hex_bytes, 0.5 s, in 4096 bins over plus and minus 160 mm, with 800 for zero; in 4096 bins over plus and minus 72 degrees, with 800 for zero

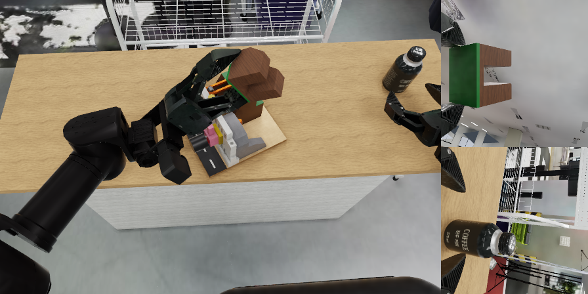R 445 646 488, -13 28 95, 98 -10 17, 84. L 50 439 377, 79 -54 30, 58 81 -6, 70. Camera 827, 0 89 45, 100 0 0

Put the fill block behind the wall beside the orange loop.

75C8E192D78D8168BC1C186DA348E15A0A52A1EB08
